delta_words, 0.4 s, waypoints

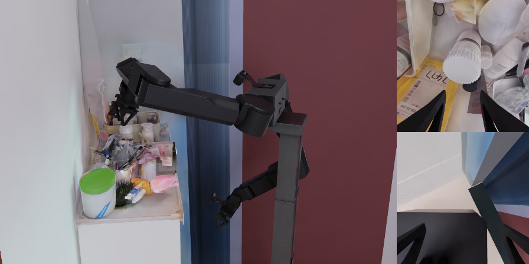R 108 1178 1968, -44 89 15, 33 0 94, 99. L -298 581 1721, -29 96 3, 46 16 -87, 44. Base. Camera 716, 0 34 94, 100 0 0

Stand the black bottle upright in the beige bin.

R right 0 close 1 L left 18 down 6 near 17 tipnear 4 ccw 3 tipright 1 open 1 B500500500
